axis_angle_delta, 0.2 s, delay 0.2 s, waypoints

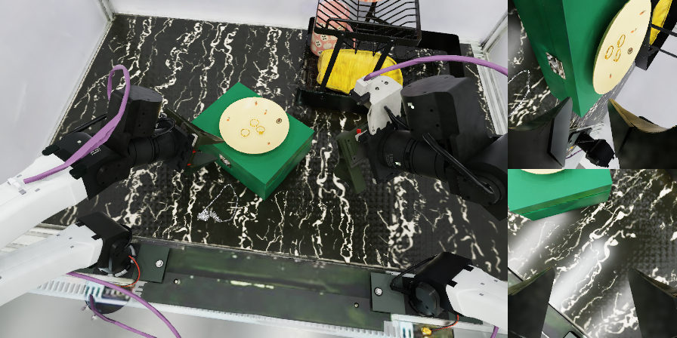R 189 -134 182, 54 49 -68, 67 -74 0, 80. L 213 135 129, 63 -44 -64, 53 -36 77, 39. Camera -121 8 679, 47 6 -88, 12 -99 0

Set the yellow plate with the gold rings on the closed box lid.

right position: 0.0 0.0 0.1; rotation: -0.40 -0.49 0.78 0.4; gripper: 8.0
left position: 0.4 0.0 0.8; rotation: -0.59 -0.78 0.21 1.4; gripper: 4.0
